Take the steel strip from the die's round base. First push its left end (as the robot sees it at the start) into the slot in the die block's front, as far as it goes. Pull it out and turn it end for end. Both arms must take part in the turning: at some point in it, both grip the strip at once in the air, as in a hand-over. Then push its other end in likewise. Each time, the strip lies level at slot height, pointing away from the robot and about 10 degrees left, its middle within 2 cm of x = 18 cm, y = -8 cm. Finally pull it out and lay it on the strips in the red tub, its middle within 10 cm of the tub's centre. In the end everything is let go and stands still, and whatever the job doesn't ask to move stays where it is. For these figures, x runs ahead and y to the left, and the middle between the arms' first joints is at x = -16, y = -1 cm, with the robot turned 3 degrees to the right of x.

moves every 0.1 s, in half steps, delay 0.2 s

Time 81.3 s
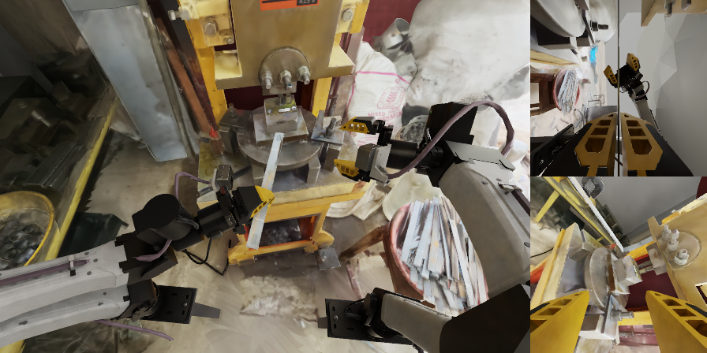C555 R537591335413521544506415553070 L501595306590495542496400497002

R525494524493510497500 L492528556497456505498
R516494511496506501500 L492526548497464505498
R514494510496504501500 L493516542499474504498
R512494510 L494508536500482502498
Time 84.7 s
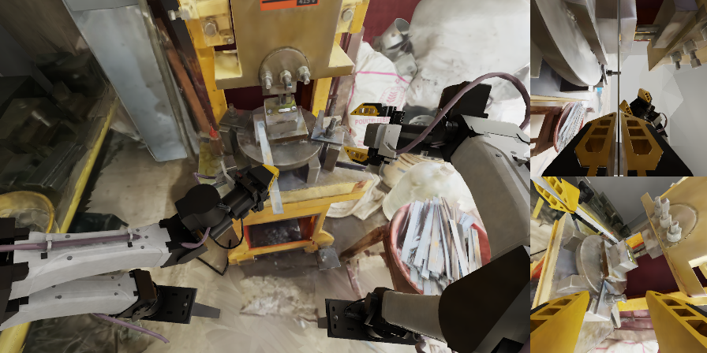C555 R543589342417526549508419558070 L503602326571500570501400498002

L505500503
L507500503
L507500503
L507502503
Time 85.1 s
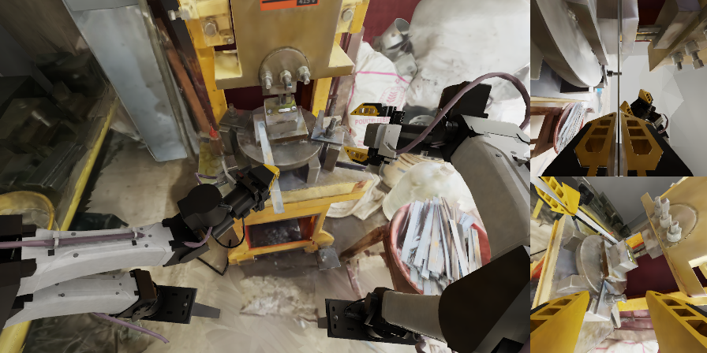C555 R543589342417526549508419558070 L503602327571499571501400498002

L507500503
L509502503
L511498504
L513494506
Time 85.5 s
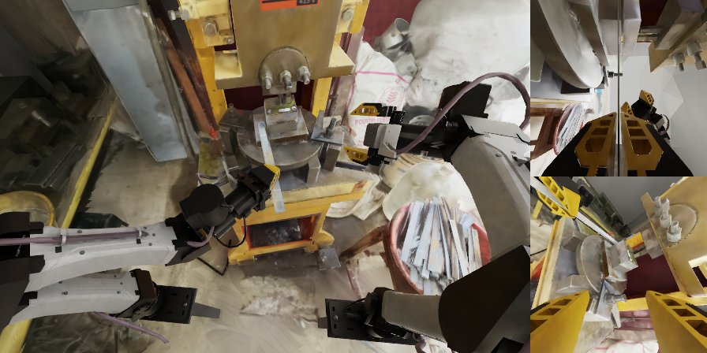C555 R543589342417526549508419558070 L504603327570499571501400498002

L515488505
L517484503
L521488502500506500498
L522490500500508500498
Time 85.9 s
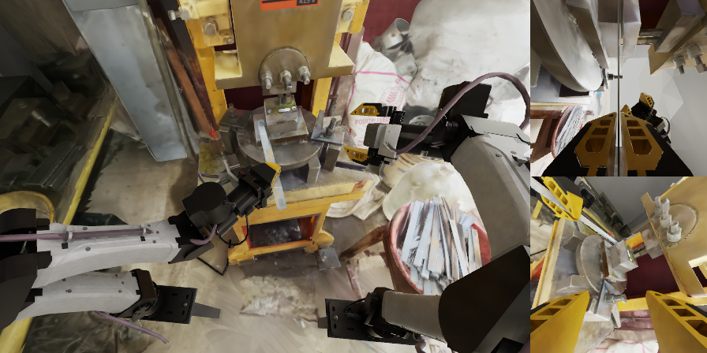C555 R543589342417526549508419558070 L504603329569499573501400498003

L520496496498508500498
L513500496498508500498
L511500494498506500498
L511500494498506500498
